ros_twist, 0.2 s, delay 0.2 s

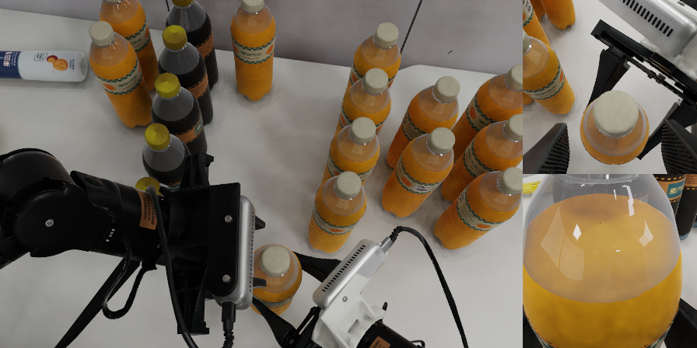R 203 -34 196, 47 80 -38, 86 -51 -1, 63. L 206 -2 314, 10 -66 -74, -99 -16 1, 52. Camera 80 -32 865, 35 6 -93, 15 -99 0

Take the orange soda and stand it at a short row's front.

right_twist: {linear: {x: 0.000, y: 0.000, z: 0.000}, angular: {x: 0.00, y: 0.00, z: 0.00}}
right_gripper: {position: 0.050}
left_twist: {linear: {x: 0.005, y: -0.051, z: -0.050}, angular: {x: 0.01, y: 0.01, z: -0.01}}
left_gripper: {position: 0.052}
